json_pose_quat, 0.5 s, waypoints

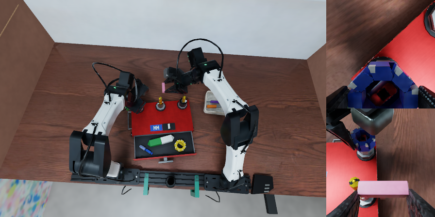R 395 53 200, -7 80 -60, 99 11 2, 45. L 337 192 120, 28 -19 -94, -55 -84 0, 54. Camera -15 52 931, 38 1 -92, 7 -100 1
{"right": {"position": [0.395, 0.053, 0.200], "rotation": [0.327, -0.594, -0.669, -0.306], "gripper": 0.045}, "left": {"position": [0.337, 0.192, 0.120], "rotation": [0.050, 0.944, -0.281, 0.164], "gripper": 0.054}}

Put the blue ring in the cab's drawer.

{"right": {"gripper": 0.000}, "left": {"position": [0.342, 0.192, 0.140], "rotation": [0.048, 0.943, -0.281, 0.173], "gripper": 0.014}}
